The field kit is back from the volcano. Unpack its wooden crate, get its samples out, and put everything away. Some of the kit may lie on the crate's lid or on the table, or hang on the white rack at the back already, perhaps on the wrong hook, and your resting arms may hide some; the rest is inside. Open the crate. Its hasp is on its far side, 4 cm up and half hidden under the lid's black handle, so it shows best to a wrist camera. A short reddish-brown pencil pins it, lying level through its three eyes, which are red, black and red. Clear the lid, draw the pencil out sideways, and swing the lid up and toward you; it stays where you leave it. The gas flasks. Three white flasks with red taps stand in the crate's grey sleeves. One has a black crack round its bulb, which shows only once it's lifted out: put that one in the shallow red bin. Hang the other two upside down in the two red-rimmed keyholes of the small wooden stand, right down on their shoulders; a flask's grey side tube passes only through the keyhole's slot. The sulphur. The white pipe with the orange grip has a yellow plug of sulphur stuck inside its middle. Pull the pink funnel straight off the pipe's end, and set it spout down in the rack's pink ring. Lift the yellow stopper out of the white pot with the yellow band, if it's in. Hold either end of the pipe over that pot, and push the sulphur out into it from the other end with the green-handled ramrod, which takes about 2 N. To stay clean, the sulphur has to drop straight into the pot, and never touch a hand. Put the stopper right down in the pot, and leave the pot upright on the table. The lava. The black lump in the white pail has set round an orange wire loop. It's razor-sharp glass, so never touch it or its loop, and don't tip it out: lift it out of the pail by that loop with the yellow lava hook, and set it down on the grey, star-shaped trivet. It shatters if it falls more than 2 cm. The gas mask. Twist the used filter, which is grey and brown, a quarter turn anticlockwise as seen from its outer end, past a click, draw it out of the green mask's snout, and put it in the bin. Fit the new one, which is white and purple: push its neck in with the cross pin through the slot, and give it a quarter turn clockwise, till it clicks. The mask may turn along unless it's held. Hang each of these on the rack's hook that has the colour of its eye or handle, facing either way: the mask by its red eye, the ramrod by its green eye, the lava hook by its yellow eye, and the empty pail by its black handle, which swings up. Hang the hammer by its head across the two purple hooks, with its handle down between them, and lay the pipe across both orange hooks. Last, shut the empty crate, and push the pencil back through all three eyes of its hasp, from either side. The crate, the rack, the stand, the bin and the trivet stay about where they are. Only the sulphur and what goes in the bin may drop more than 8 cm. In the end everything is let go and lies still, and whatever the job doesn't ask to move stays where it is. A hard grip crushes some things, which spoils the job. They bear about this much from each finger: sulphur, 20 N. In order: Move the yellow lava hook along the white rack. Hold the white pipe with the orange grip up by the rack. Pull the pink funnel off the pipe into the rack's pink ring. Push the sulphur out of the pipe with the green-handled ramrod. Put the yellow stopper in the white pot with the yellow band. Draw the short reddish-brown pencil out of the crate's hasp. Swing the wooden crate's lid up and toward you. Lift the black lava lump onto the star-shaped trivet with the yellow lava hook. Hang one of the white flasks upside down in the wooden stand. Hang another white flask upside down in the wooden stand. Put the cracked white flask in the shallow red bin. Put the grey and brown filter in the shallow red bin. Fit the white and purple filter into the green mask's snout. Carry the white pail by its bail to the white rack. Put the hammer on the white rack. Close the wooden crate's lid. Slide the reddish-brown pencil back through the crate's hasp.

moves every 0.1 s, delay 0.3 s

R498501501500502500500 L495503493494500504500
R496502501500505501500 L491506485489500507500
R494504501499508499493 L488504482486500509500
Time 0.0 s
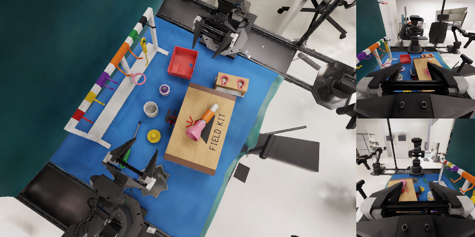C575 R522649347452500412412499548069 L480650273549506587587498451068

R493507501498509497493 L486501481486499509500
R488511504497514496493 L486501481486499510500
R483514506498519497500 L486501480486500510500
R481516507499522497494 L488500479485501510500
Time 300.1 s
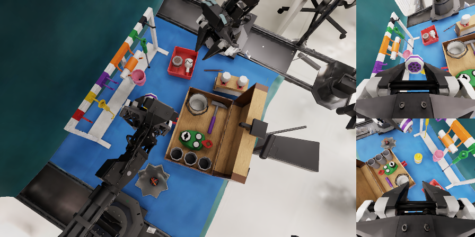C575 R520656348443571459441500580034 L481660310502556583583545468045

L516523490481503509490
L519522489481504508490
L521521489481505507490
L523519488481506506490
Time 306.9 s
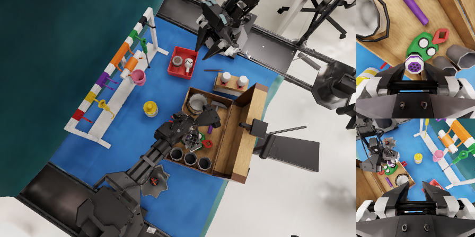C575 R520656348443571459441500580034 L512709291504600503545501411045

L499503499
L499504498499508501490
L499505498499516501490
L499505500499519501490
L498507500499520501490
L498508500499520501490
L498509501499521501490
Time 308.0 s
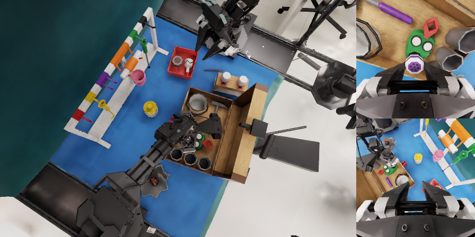C575 R520656348443571459441500580034 L512709290505600502505502400045

L497508501499520502490
L497508501499521502490
L497508501499521502490
L496509501499521502490
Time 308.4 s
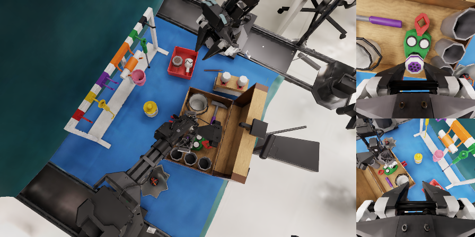C575 R520656348443571459441500580034 L513709290505600501478502402045

L497508501499521502490
L497508501499520502490
L497508501499520502490
L497508502499521502490
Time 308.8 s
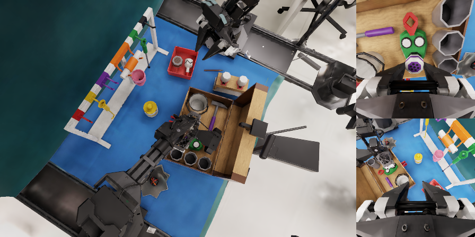C575 R520656348443571459441500580034 L513709290505600501452503412045

L497508501498521502490
L497508502499521502490
L497508501499520502490
L497508501499520502490
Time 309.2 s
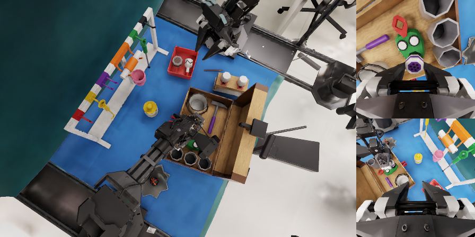C575 R520656348443571459441500580034 L512709290504600500430503429045

L497508501499521502490
L497508502499521502490
L497507503499513502490
L497508502498504502490
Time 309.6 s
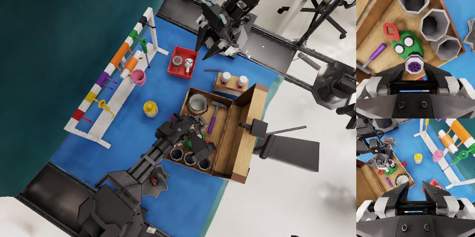C575 R520656348443571459441500580034 L512709290503600499413503451045

L497507502
L497507502
L498507502
L498507502
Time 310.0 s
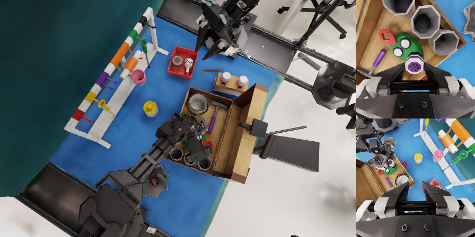C575 R520656348443571459441500580034 L512709290502600499407502464045

L497508502
L497507503
L497507502
L498508502
L498507502
L497507503
L497507502
L498507502
L498508502
L497507502
L497507503
L497492502
L497477502
L498464502
L501452505
L503459507504499497490
L503472507504499496490
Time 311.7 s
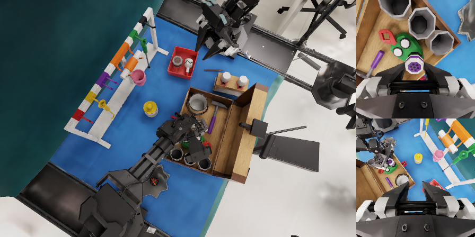C575 R520656348443571459441500580034 L511708289500600496407498464045

L503482507503498497490
L503485506503498497490
L503485507503499497490
L503486506503498497490
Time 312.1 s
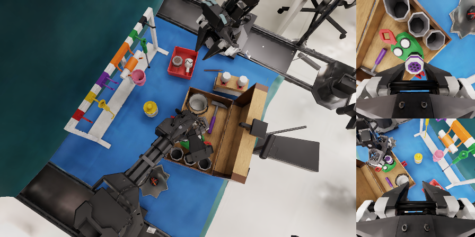C575 R520656348443571459441500580034 L511700288498600495406497465045

L502488505503498497490
L501493503
L500496503
L500498502
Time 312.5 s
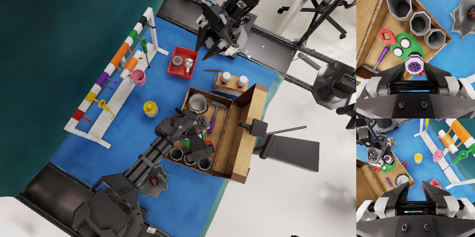C575 R520656348443571459441500580034 L512698289500600496406498465045

L499499502
hold
hold
hold
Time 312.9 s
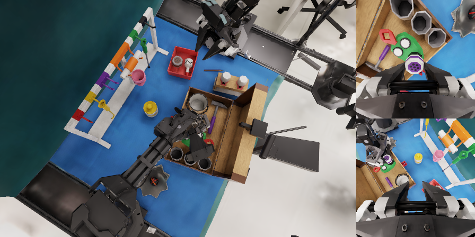C575 R520656348443571459441500580034 L512696290501600498407500464045

L498494498504494498490
L496488495508487496490
L493486492510483496490
L493488490510483496490
L494490488510484496490
L495490488511485496490
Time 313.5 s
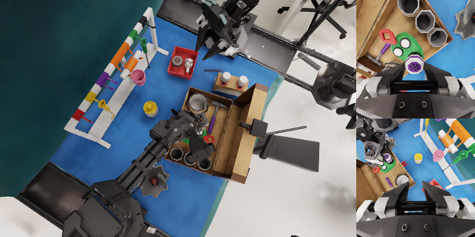C575 R520656348443571459441500580034 L511693291504600503410505456045

L495490489511484496490
L494491489511484496490
L493493490511484496490
L493493490511485497490
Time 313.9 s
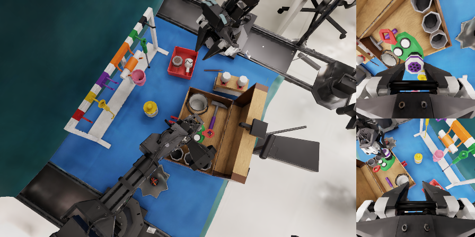C575 R520656348443571459441500580034 L508686288509597521427520435045

L493494491511485497490
L493495491511485497490
L493495492511485497490
L492496493511485497490
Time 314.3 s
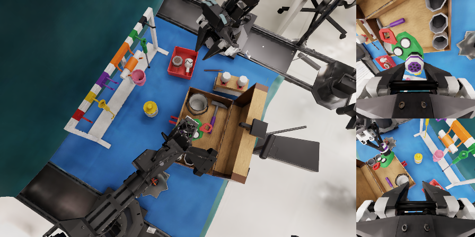C575 R520656348443571459441500580034 L506681286509593535443534425045

L491497494511484498490
L491498494511485498490
L490499494511485499490
L489500494511485499490
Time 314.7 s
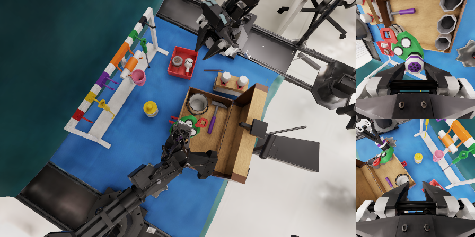C575 R520656348443571459441500580034 L503677284505587549465548420045

L488501495511484499490
L487501495512484499490
L487502496512484499490
L487502497512484499490
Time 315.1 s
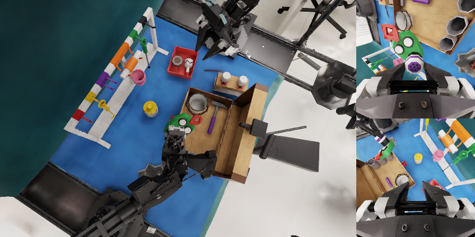C575 R520656348443571459441500580034 L499673283498579561487561422045

L486502498511484500490
L485503498511484500490
L485504498512484500490
L484506499512484500490
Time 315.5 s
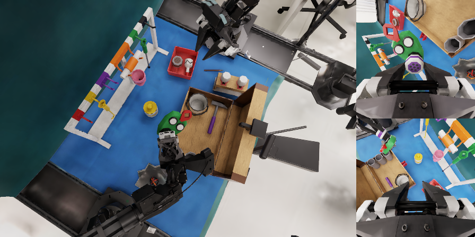C575 R520656348443571459441500580034 L494671281486569571513572432045

L484508499511484501490
L483509499511483501490
L483509500512483501490
L483510500512484501490
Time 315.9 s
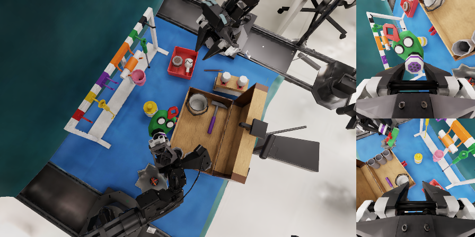C575 R520656348443571459441500580034 L487670280473560575533579448045

L482511501511484501490
L482511501511483502490
L480511501511483501490
L478511502511482501490
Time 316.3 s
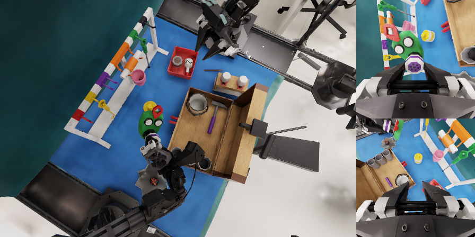C575 R520656348443571459441500580034 L481671280459552575548582469045

L476512503511482502490
L476512502511482502490
L476512502511482501490
L475513502511482501490
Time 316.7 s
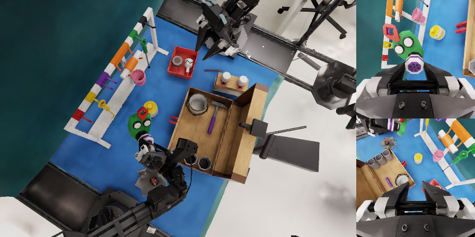C575 R520656348443571459441500580034 L475673280445546570558581493045

L474513502511482501490
L474513502510482501490
L474514501510482501490
L474514501510481501490
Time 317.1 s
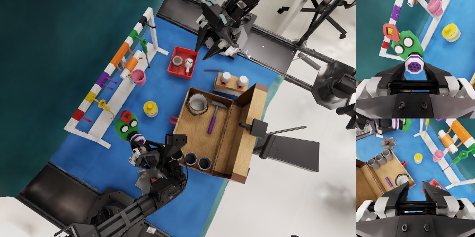C575 R520656348443571459441500580034 L467676280432540561562576519045

L469513506507486502490
L465511512504490504490
L474508510502495505490
L487507505500499505490
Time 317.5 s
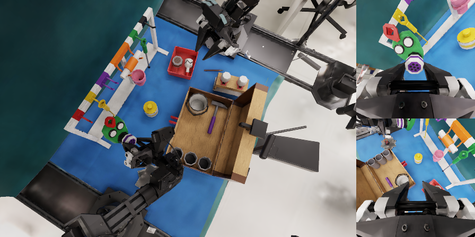C575 R520656348443571459441500580034 L459679280421537549559568543045

L496505501499502505490
L498504500498502505490
L498504500499502506490
L498504500499502506490
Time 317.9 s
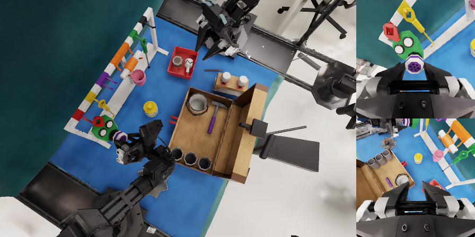C575 R520656348443571459441500580034 L451681283418537544556565550045

L499503499499501505490
L500502499499501503490
hold
hold
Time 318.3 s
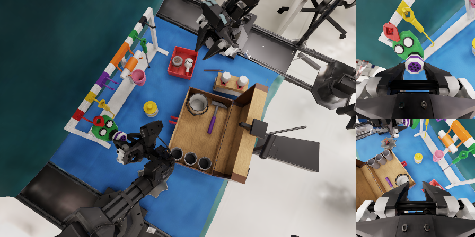C575 R520656348443571459441500580034 L451682283417535544555568549045

hold
hold
hold
L515501493506498501490
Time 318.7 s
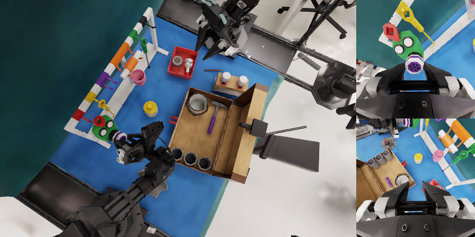C575 R520656348443571459441500580034 L451682283417533545554569549045

L529503485511496502490
L518503492515496503490
L497502503516497503490
L476502514511496502490
L467502517505497502490
L475502511
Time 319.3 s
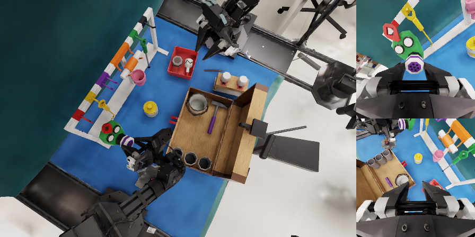C575 R520656348443571459441500580034 L457683280415524547550563559045

L487501505
L497500501
hold
hold
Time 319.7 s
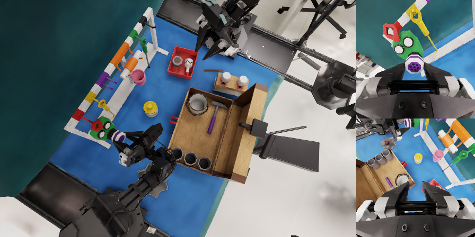C575 R520656348443571459441500580034 L449684284413518546547559565045

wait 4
L497500501
L494500502
L493500504
L493499504
L493500504
L493500504
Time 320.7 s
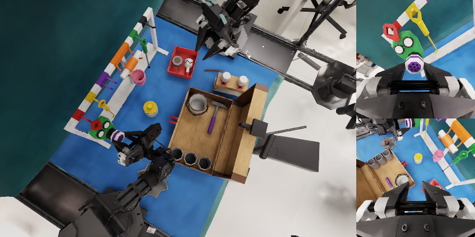C575 R520656348443571459441500580034 L447684285413519546547560565045

L493500504
L493499503
L495499502
L498499501
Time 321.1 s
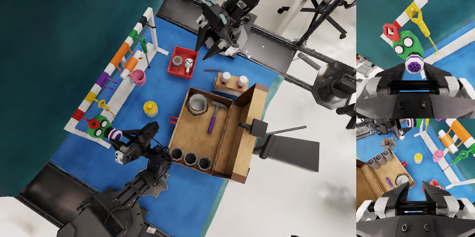C575 R520656348443571459441500580034 L445684286413519546547559565045

L497501502
L495503503
L496502503
L495503503
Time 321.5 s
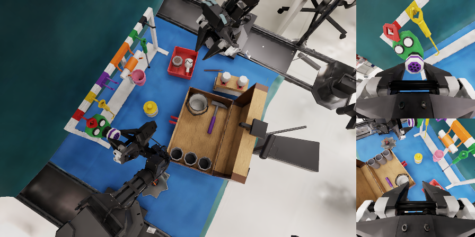C575 R520656348443571459441500580034 L444685287413519546547559565045

L495504503
L495504503
L495505503
L494506503
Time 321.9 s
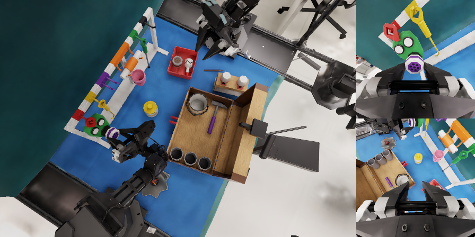C575 R520656348443571459441500580034 L443685287413519546548559565045

L495505502
L497504501
L498503501
L499502500
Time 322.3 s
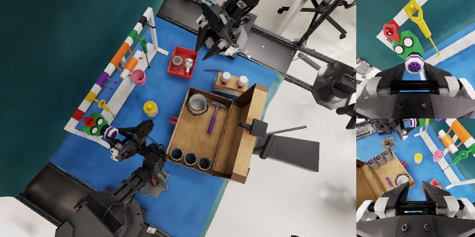C575 R520656348443571459441500580034 L441686288413519546548558565045

L499502500
L499502500
L499502500
hold
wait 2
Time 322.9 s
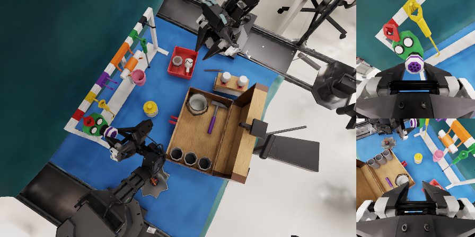C575 R520656348443571459441500580034 L441687288413519546548559565045

hold
L500500500500500501515
L500500500500500501515
L500500500501500501511
hold
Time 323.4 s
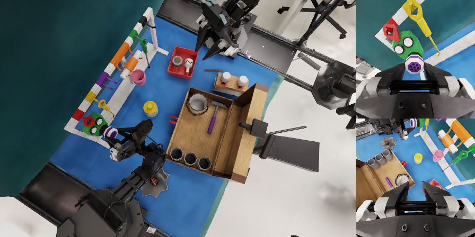C575 R520656348443571459441500580034 L440687288413519546547559565045

hold
hold
hold
hold
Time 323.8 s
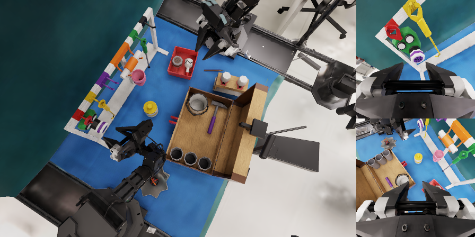C575 R520656348443571459441500580034 L440687289413518546547559566059

hold
hold
hold
hold
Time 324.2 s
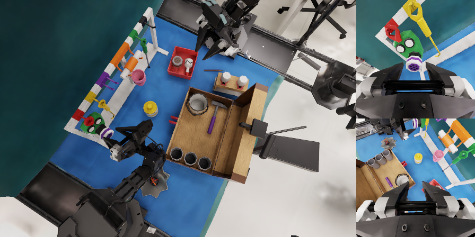C575 R520656348443571459441500580034 L440687289413518546547559566059

hold
hold
hold
hold
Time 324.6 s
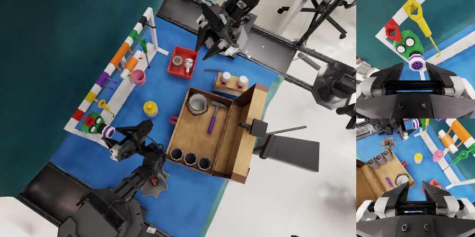C575 R520656348443571459441500580034 L440687289413518546547559566059

hold
hold
hold
hold
